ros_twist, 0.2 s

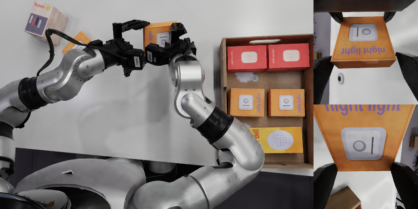R 343 -159 120, 64 18 -75, 77 -8 63, 63. L 335 -94 131, 43 -65 -62, -77 9 -63, 77. Camera 147 -198 740, 7 13 -99, 1 -99 -13

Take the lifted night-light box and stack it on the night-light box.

right_twist: {linear: {x: 0.000, y: 0.000, z: 0.000}, angular: {x: 0.00, y: 0.00, z: 0.00}}
right_gripper: {position: 0.050}
left_twist: {linear: {x: 0.001, y: 0.001, z: 0.002}, angular: {x: 0.00, y: 0.00, z: 0.00}}
left_gripper: {position: 0.078}
